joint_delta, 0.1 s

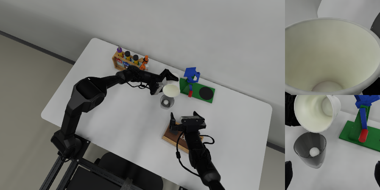R joints 28 86 -32 1 -16 -1, 337 -124 151, 74 40 -55, 47 -88 -1, 100. L joints -19 132 -89 84 -49 14, 472 -20 119, 29 -89 -35, -45 19 -87, 73. Camera 109 -19 869, 31 14 -94, 42 -91 0

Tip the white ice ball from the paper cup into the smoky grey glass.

R525567488500429497500 L511519470541479411497
